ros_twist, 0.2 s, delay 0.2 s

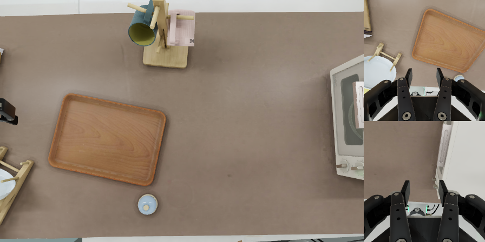R 512 -446 403, -9 0 -100, 6 -100 -1, 47. L 495 413 316, -18 -4 -98, 11 -99 2, 50. Camera 437 -1 881, 9 0 -100, -3 -100 -1

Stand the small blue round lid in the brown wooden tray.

right_twist: {linear: {x: -0.067, y: 0.273, z: -0.077}, angular: {x: 0.19, y: -0.07, z: -0.17}}
right_gripper: {position: 0.038}
left_twist: {linear: {x: -0.190, y: -0.210, z: -0.091}, angular: {x: 0.01, y: -0.24, z: -0.22}}
left_gripper: {position: 0.050}
